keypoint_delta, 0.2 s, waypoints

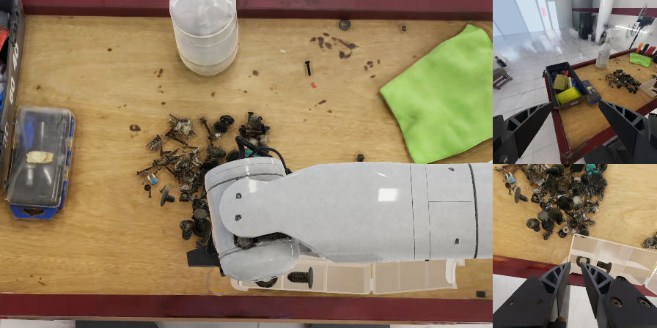R 7 849 95, 0 100 -4, 99 0 16, 18. L -436 685 104, 32 59 75, 91 2 -41, 90. Camera 918, 0 96 26, 100 0 0

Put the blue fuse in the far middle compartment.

R479503520490499510498500517
